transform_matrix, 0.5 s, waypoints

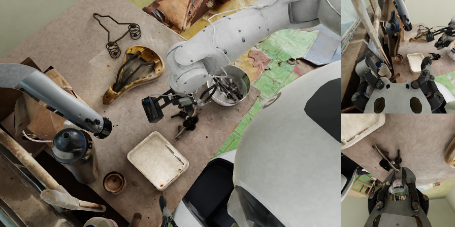R 334 -41 80, 0 2 -100, 92 -39 -1, 17. L 186 273 257, 97 -13 -20, -14 -99 -5, 120. Camera 123 225 929, 24 -24 -94, -71 -70 0
right matrix: 0.387 0.922 0.000 0.334 0.922 -0.387 0.016 -0.041 0.015 -0.006 -1.000 0.080; gripper: 0.017
left matrix: 0.190 -0.137 0.972 0.186 -0.071 -0.990 -0.126 0.273 0.979 -0.045 -0.198 0.257; gripper: 0.120

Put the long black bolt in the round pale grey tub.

right matrix: 0.378 0.926 0.000 0.333 0.926 -0.378 0.007 -0.042 0.006 -0.003 -1.000 0.018; gripper: 0.016
left matrix: 0.188 -0.130 0.973 0.186 -0.071 -0.990 -0.119 0.274 0.980 -0.046 -0.196 0.258
